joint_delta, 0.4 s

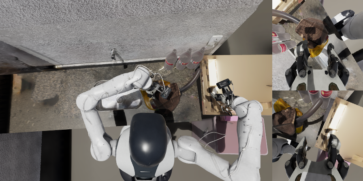R joints -56 51 54 -108 37 -36 41, 347 -458 302, 53 27 -80, 40 -92 -5, 74. L joints -27 -71 -3 -87 -21 -52 -68, 330 -82 307, -22 -46 -86, -85 52 -6, 60. Camera 154 -5 1357, 18 6 -98, 2 -100 -6

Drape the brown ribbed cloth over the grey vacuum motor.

R500500500500500500500501 L458527501502442480466501
